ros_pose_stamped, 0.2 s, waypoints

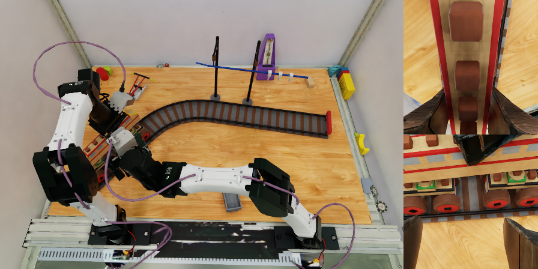R 206 282 188, 67 69 -27, 72 -69 0, 73. L 300 356 150, 20 -12 -97, -61 -79 -2, 31. Camera -178 10 953, 51 3 -86, 2 -100 -2
right_pose: {position: {x: 0.2055, y: 0.2817, z: 0.1877}, orientation: {x: -0.732, y: -0.313, z: -0.557, w: 0.237}}
right_gripper: {position: 0.0727}
left_pose: {position: {x: 0.3002, y: 0.3556, z: 0.1500}, orientation: {x: 0.939, y: -0.323, z: 0.114, w: 0.027}}
left_gripper: {position: 0.0313}

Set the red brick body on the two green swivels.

right_pose: {position: {x: 0.2055, y: 0.2817, z: 0.1877}, orientation: {x: -0.733, y: -0.312, z: -0.557, w: 0.236}}
right_gripper: {position: 0.0718}
left_pose: {position: {x: 0.2999, y: 0.3574, z: 0.1425}, orientation: {x: 0.940, y: -0.324, z: 0.101, w: 0.031}}
left_gripper: {position: 0.0185}
